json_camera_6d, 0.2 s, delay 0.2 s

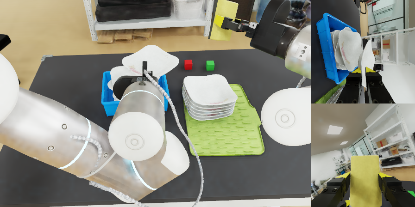R 184 -210 674, -65 -48 59, 72 -13 68, 56. L -21 -76 795, 3 -38 92, 3 -92 -38, 7. Camera 686, -3 -70 -71
{"right": {"position": [0.184, -0.210, 0.674], "rotation": [0.251, -0.865, -0.434, 0.721, -0.132, 0.680], "gripper": 0.056}, "left": {"position": [-0.021, -0.076, 0.795], "rotation": [-0.999, -0.042, 0.019, 0.032, -0.923, -0.383], "gripper": 0.007}}

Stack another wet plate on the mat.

{"right": {"position": [0.184, -0.210, 0.674], "rotation": [0.250, -0.866, -0.434, 0.722, -0.132, 0.679], "gripper": 0.015}, "left": {"position": [0.016, -0.095, 0.764], "rotation": [-0.950, -0.257, 0.177, 0.162, -0.892, -0.422], "gripper": 0.000}}
